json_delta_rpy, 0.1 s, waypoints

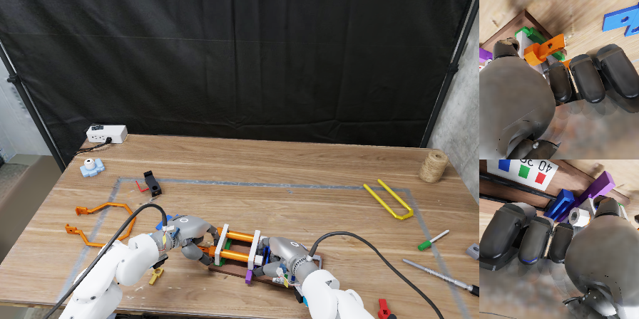R 406 8 53, 8 36 -93, -98 22 0, 40, tips -75 -138 231, -72 -187 231, -31 -138 134, -12 -143 127, 7 -146 125. L 430 134 59, -1 -30 -95, 99 -13 3, 41, tips -55 145 221, -55 197 221, -18 147 127, 0 152 117, 17 159 112. Camera -65 50 836, 75 2 -66, 4 -100 1

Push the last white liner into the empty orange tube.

{"right": {"position": {"x": 1.8, "y": -3.9, "z": 2.5}, "rotation": {"roll": 0.2, "pitch": 0.1, "yaw": 0.1}, "grip": 0.45, "thumb": {"thumb_x": 0.2, "thumb_y": -0.4, "thumb_z": -0.1}, "index": {"index_x": -0.1, "index_y": -0.4, "index_z": 0.0}}, "left": {"position": {"x": -0.8, "y": -1.3, "z": 4.1}, "rotation": {"roll": -0.4, "pitch": -0.7, "yaw": -0.5}, "grip": 0.50, "index": {"index_x": -0.4, "index_y": 1.0, "index_z": 0.1}, "ring": {"ring_x": 0.0, "ring_y": 0.1, "ring_z": -0.1}}}
